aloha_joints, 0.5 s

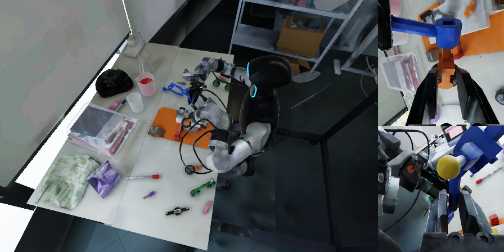R joints -55 -53 17 -11 95 55 28, 280 6 247, 14 98 -12, 88 -18 -44, 10. L joints -87 66 -46 -50 -9 65 -73, 269 60 204, 46 -35 -82, -74 36 -57, 18. Camera 200 532 902, 9 -53 -85, -99 -16 0
[-1.510, 1.146, -0.798, -0.869, -0.159, 1.140, -1.282, 0.21, -0.967, -0.918, 0.298, -0.184, 1.660, 0.956, 0.481, 0.13]

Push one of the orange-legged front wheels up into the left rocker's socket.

[-1.562, 1.097, -0.810, -0.903, -0.168, 1.227, -1.292, 0.00, -0.967, -0.918, 0.298, -0.184, 1.660, 0.956, 0.480, 0.00]
